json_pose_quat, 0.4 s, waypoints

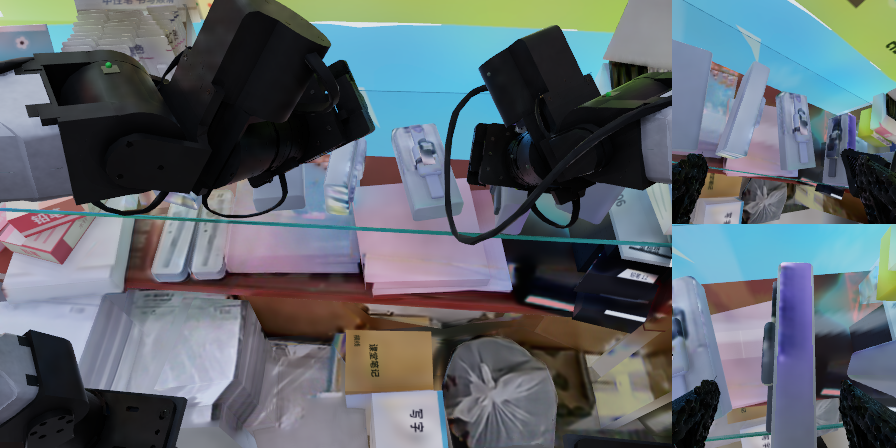R 330 -163 93, 63 -6 -77, -10 -99 0, 76. L 278 66 197, 76 -26 -59, 10 -85 51, 94. Camera -81 -4 539, 56 10 -82, 10 -99 -5
{"right": {"position": [0.330, -0.163, 0.093], "rotation": [0.015, 0.940, -0.048, 0.337], "gripper": 0.076}, "left": {"position": [0.278, 0.066, 0.197], "rotation": [0.221, 0.878, 0.159, 0.393], "gripper": 0.094}}

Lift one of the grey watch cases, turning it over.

{"right": {"position": [0.340, -0.161, 0.090], "rotation": [0.015, 0.938, -0.052, 0.342]}, "left": {"position": [0.279, 0.066, 0.196], "rotation": [0.222, 0.875, 0.161, 0.398]}}
